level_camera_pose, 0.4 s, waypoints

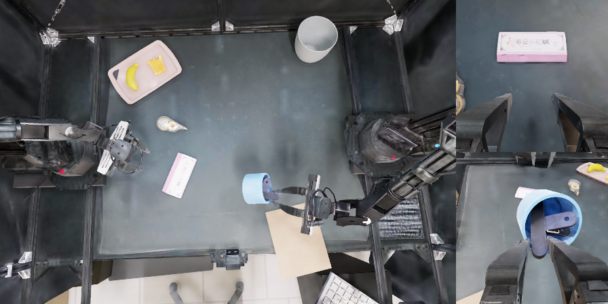R 129 770 27, -93 33 19, 17 -9 98, 18. L -250 830 137, 57 79 -22, -36 0 -93, 47. Camera 897, 0 98 19, 100 0 0
R532692257407533519517491598018 L438707284557579478464500407047

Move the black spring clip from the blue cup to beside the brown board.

R548707256410543496488484598000 L438707284557579479464500407047
